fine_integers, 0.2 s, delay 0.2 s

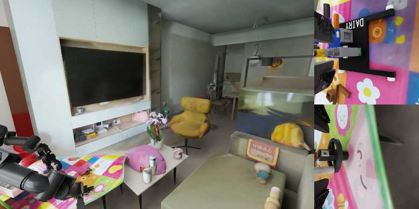R 418 -276 31, 53 45 -72, -70 71 -6, 82. L 408 44 128, 8 -49 -87, 99 13 2, 33. Camera -243 -1218 1021, 89 39 -24, 41 -91 0
41807,-27562,3100,-9327,22052,2977,8240,40791,4353,12776,17879,20280,-4584,3341

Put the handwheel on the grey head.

42311,-27307,2694,-9321,22027,2976,8179,40795,4347,12776,17888,20284,-4566,3391
